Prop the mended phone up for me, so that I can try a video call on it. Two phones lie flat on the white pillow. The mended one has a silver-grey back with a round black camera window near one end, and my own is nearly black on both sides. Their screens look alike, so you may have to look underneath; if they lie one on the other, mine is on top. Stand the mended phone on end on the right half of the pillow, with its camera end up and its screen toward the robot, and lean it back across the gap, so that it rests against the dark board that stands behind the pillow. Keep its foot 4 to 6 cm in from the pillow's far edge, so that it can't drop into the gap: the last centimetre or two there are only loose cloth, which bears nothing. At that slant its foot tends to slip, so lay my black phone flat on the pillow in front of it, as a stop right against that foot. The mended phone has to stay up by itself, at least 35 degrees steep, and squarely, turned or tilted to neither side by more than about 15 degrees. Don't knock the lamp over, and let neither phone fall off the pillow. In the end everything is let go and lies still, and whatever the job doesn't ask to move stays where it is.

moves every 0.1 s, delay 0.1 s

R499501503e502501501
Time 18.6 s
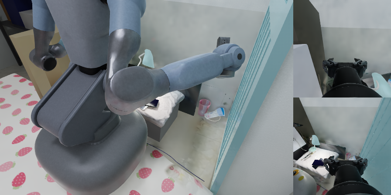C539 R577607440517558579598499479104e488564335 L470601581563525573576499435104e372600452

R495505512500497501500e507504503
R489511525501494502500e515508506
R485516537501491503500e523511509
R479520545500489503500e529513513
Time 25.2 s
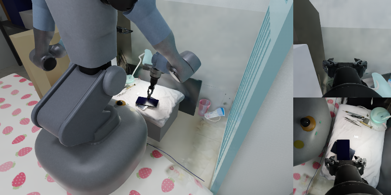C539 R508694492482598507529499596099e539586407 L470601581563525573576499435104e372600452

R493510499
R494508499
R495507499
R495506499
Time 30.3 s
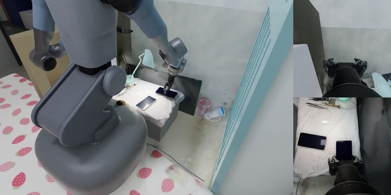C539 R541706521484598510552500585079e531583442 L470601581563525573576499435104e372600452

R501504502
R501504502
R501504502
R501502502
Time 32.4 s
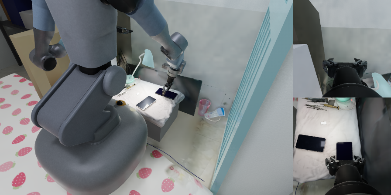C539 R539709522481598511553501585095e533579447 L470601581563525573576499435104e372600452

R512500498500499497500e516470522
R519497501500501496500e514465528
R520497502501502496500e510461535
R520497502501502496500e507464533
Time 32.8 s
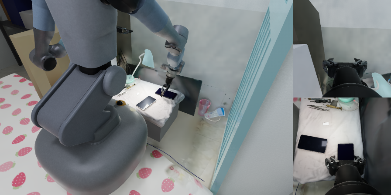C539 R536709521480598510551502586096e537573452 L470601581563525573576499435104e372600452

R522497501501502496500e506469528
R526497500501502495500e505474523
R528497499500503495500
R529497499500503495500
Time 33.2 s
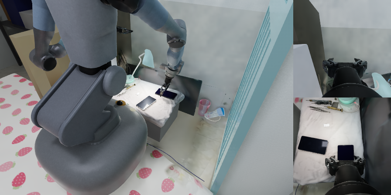C539 R535709521479597509550502587096e538568456 L470601581563525573576499435104e372600452

R527497500501503495500e505486509
R527497501501503495500e505486509
R527497500501503495500
R526497501501504496500
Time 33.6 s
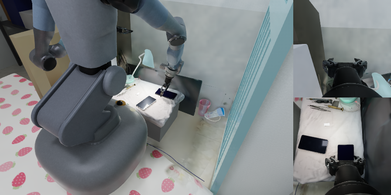C539 R535709521480598509549502587096e537566458 L470601581563525573576499435104e372600452

R526497501501504496500
R521497501501503497500
R513498500
R506500499
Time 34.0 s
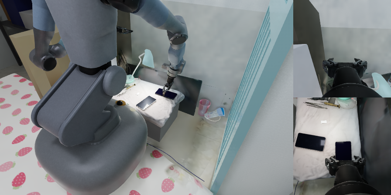C539 R541709521483598510552500585096e538565459 L470601581563525573576499435104e372600452

hold
hold
hold
hold
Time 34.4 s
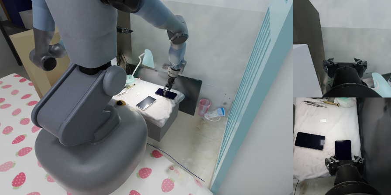C539 R542709521484598510553500585096e539564459 L470601581563525573576499435104e372600452

R499485499500496499500
R498471497500492499500
R493471494499486499500
R485480490499482499500
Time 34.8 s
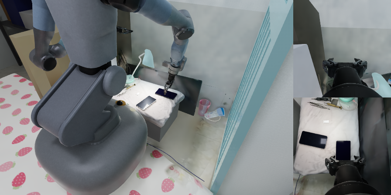C539 R542702521485598509546499589096e545558458 L470601581563525573576499435104e372600452

R478488487499481499500
R483490487499482498500
R483493488499482498505
R483494489499481498505
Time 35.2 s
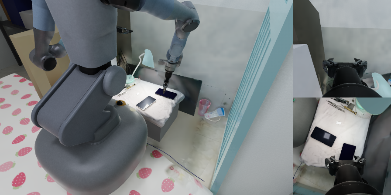C539 R536697516486599504521499598096e548550460 L470601581563525573576499435104e372600452

R482496489499481499506
R481496490500482499500
R483497489500482498500
R482497488500481498500
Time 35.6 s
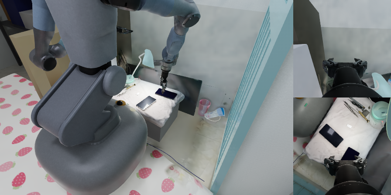C539 R531695513489599500495499600102e548545462 L470601581563525573576499435104e372600452

R481496489500481498500e500495502
R483496488500481498500e501496501
R481497489500482499500
R482497489500482499500
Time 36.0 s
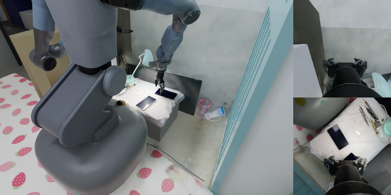C539 R525693509493600498468499595102e548543464 L470601581563525573576499435104e372600452

R481496489500482499500
R482496488501482498500
R482497488501482498500e500497502
R482497488500485499500e501500499
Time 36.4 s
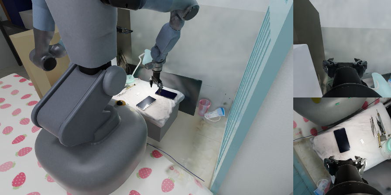C539 R519692506496600498444499583102e547539467 L470601581563525573576499435104e372600452

R485498490500490500500
R489498492500492500500
R492498494501493500500
R492499496501494500500
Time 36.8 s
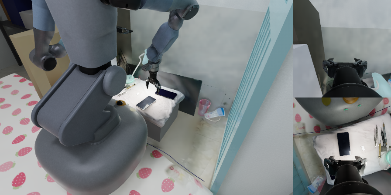C539 R514691503497600498432499574102e547539467 L470601581563525573576499435104e372600452

R494499495500495499500e503505495
R494499496500496499500e504506493
R493500495500497500500
R494500495500496500500
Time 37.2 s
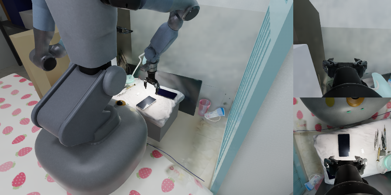C539 R512691502498600499427500568102e547540467 L470601581563525573576499435104e372600452

R495499497500496500500
R497499498e503503496
Re503504495
R499501498
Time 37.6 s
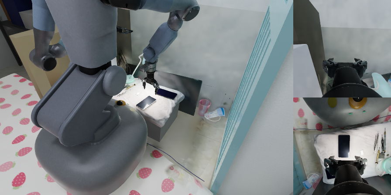C539 R511690501499600499424500565102e547540466 L470601581563525573576499435104e372600452

R499501498
hold
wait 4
R494508493500500500493
R489515487500500500493
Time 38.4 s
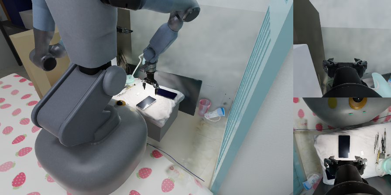C539 R511691501499600499424500565102e548541465 L470601581563525573576499435104e372600452

R486517485500500500494
R492511491
R495509495e500513492
R496510497e501515491
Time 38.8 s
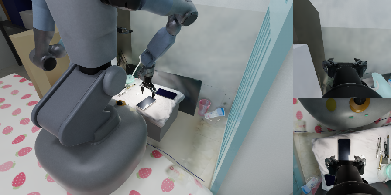C539 R507696496499600499424500565096e546546465 L470601581563525573576499435104e372600452

R496511495
R497509497
R498507499
R497506499
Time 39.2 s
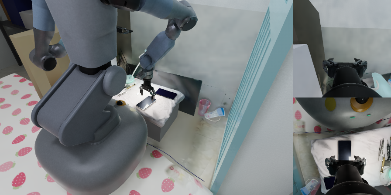C539 R505700494499600499424500565096e546550462 L470601581563525573576499435104e372600452

R498505499
R499505499e501509493
R499505499e501510492
R498505498
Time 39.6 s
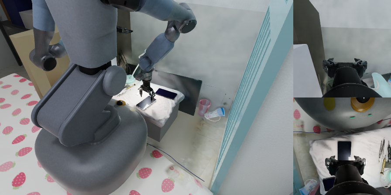C539 R504702493499600499424500565096e546552461 L470601581563525573576499435104e372600452

R500502501
hold
hold
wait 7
R500506501
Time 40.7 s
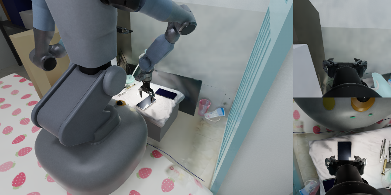C539 R504703493499600499424500566096e545554460 L470601581563525573576499435104e372600452

R500512502
R500514500
R500513498
R501511498e498512493
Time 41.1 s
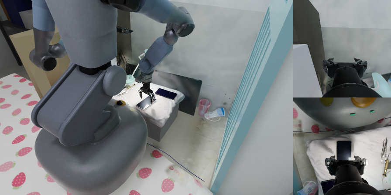C539 R504706494499600499424499565096e544557461 L470601581563525573576499435104e372600452

R500509497e499511492
R501505497
R502502498
R502501498500500500466
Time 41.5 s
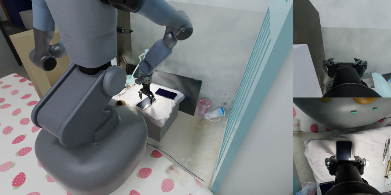C539 R504709494498600499424499565096e543560459 L470601581563525573576499435104e372600452

R501501497499500500466
R501501497499500500475
R501501497499500500485
R501501497500500500485
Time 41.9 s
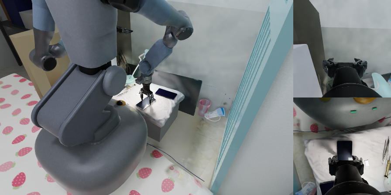C539 R504709495498600499424499565077e543559459 L470601581563525573576499435104e372600452

R501502497500501500485
R501490497499504501490
R502478497498507501490
R504474502497513503490
R503477507497517505490
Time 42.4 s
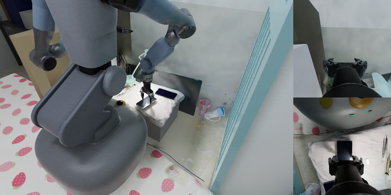C539 R505704493497600497430500571077e546557457 L470601581563525573576499435104e372600452

R508482508496519505490
R509484509497519505490
R511487512498518505490
R514489511497519505490
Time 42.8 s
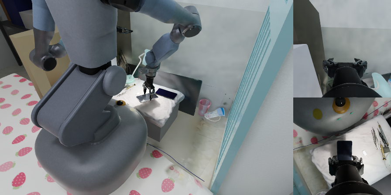C539 R506697495487599494451499587077e551554453 L470601581563525573576499435104e372600452

R514491511497519505490
R514493510498519505490
R513495509499519506490
R514496509499519506490
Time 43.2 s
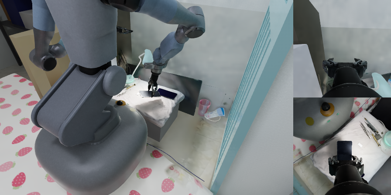C539 R510693499478597495476499597077e554554448 L470601581563525573576499435104e372600452

R514497510499519506490
R513497511499519506490
R509498506500511503490
R508499505500510502490
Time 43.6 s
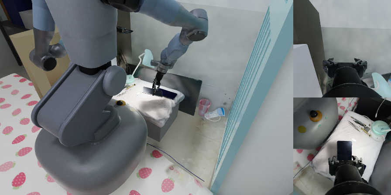C539 R515691503469595500501500600077e556555443 L470601581563525573576499435104e372600452

R505498506500512504490
R508498505501512504490
R508500502501507502490
R504500502500505502490
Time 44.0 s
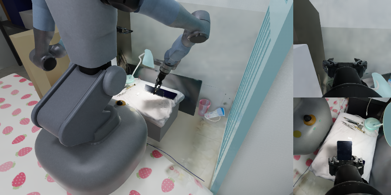C539 R517691505465594506515499599077e557556439 L470601581563525573576499435104e372600452

R502498504500507502490
R505498504500508502490
R505499503501507502490
R505499503501507502490
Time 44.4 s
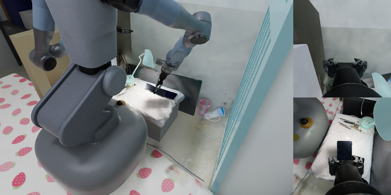C539 R518690506463592509524500597077e558556437 L470601581563525573576499435104e372600452

R504499502500506502490
R502500501
hold
hold
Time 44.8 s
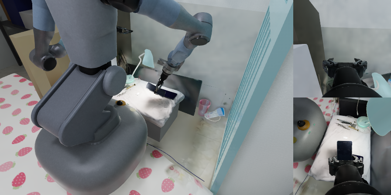C539 R519690507462592512529500596077e558557435 L470601581563525573576499435104e372600452

hold
R505498504501508502490
R509497508502516505490
R512497508502518506490
R511498508503518505490
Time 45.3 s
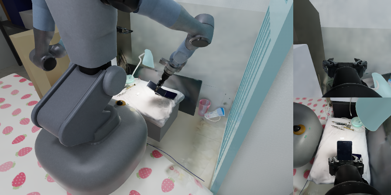C539 R521689510460590519543500590077e559558432 L470601581563525573576499435104e372600452

R512497509503519505490
R510497507503518506490
R509497509504518505490
R510497509504518504490
